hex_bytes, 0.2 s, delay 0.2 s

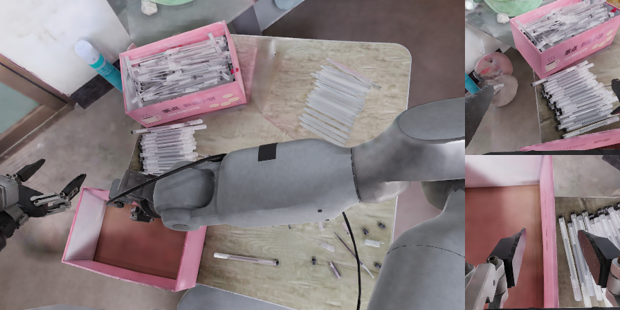R -403 725 130, -65 75 15, 22 -1 98, 51. L -503 608 178, 27 58 77, 94 1 -34, 100. Camera 863, -24 93 27, 97 25 0

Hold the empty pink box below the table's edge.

7E27E688D8127F8814B26800800800800800800000
